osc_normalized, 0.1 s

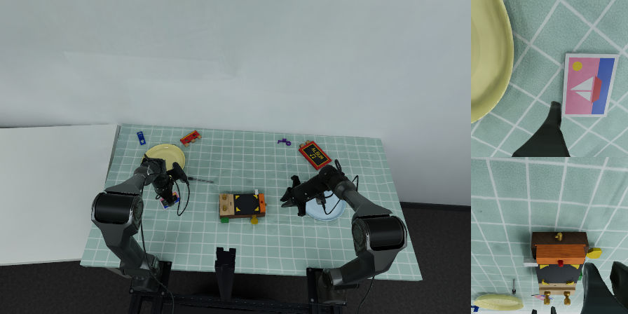R 251 -151 103, -6 49 -87, -99 -11 1, 15. L 271 289 50, 0 0 -100, -82 -57 0, 70. Camera -141 30 1025, 53 1 -85, 6 -100 3

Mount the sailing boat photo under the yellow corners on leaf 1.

[0.000, 0.000, 0.000, 0.000, 0.000, 0.000, 0.68, 0.001, -0.003, -0.028, 0.000, 0.000, 0.000, -0.39]
